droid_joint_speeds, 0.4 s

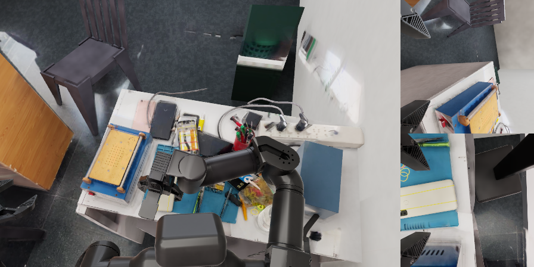R joints -90 -12 84 -121 1 32 90, 264 116 67, -4 12 -99, 25 96 10, 103. L joints 28 37 78 -119 10 48 -94, 266 557 129, 72 -39 -57, -48 -88 -1, 103. Camera 16 -36 1093, 43 2 -90, 2 -100 -1

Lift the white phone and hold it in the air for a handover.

[-0.10, 0.23, 0.33, 0.10, 0.11, -0.21, -0.04, 0.00, 0.00, 0.00, 0.00, 0.00, 0.00, 0.00, 0.00, 0.00]
